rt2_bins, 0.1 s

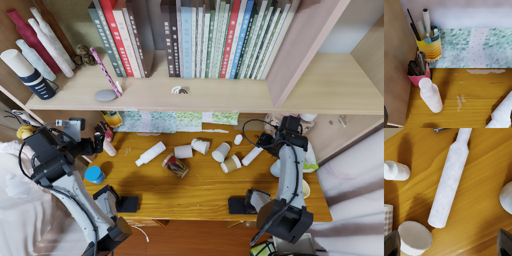R 221 -377 185, 39 -5 -92, -47 -87 -15, 79. L 191 357 317, 83 1 -57, 0 -100 -1, 98. Camera -150 -37 911, 54 0 -84, 1 -100 1

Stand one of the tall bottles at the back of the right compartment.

0 131 131 119 133 142 120 53 128 128 128 128 128 128 0
